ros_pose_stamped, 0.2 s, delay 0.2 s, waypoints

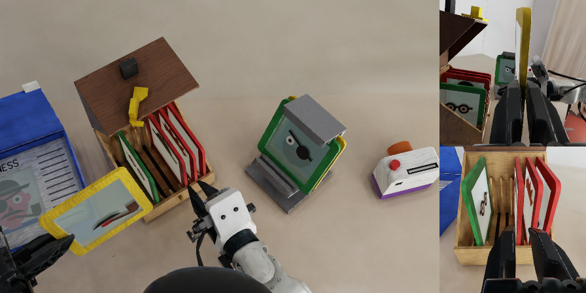R 311 49 96, 77 60 -21, 61 -79 1, 13. L 188 200 207, 60 -78 18, -80 -57 17, 5. Camera -3 -3 859, 45 3 -89, 7 -100 1
right_pose: {position: {x: 0.3115, y: 0.0493, z: 0.0958}, orientation: {x: -0.735, y: -0.254, z: -0.595, w: 0.202}}
right_gripper: {position: 0.0134}
left_pose: {position: {x: 0.1885, y: 0.2001, z: 0.2066}, orientation: {x: 0.598, y: -0.233, z: 0.654, w: 0.400}}
left_gripper: {position: 0.0049}

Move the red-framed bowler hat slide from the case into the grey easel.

right_pose: {position: {x: 0.3214, y: 0.0545, z: 0.0951}, orientation: {x: -0.735, y: -0.255, z: -0.595, w: 0.202}}
right_gripper: {position: 0.0124}
left_pose: {position: {x: 0.1881, y: 0.1999, z: 0.2068}, orientation: {x: 0.598, y: -0.231, z: 0.652, w: 0.405}}
left_gripper: {position: 0.0000}
